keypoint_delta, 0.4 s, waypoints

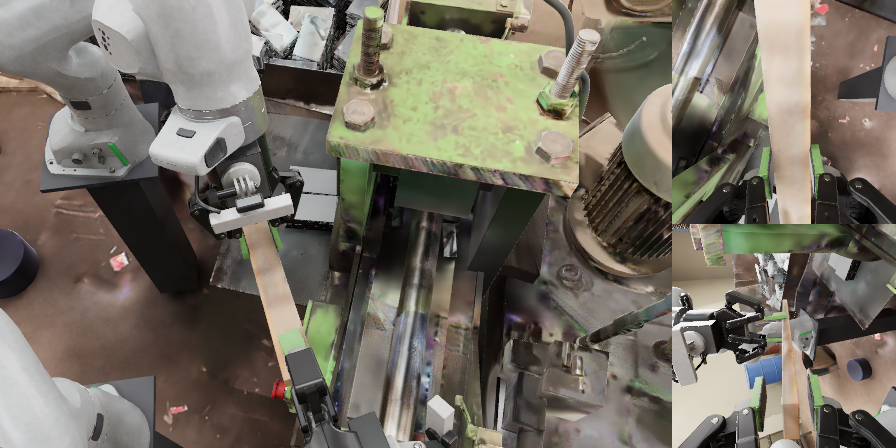R -41 583 169, -30 35 89, 12 93 -33, 40. L -96 636 329, 11 94 -33, -95 0 -32, 35. Camera 974, 0 87 49, 100 0 0

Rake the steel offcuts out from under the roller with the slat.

R496506503503501500501493504 L500500500534500511467500489
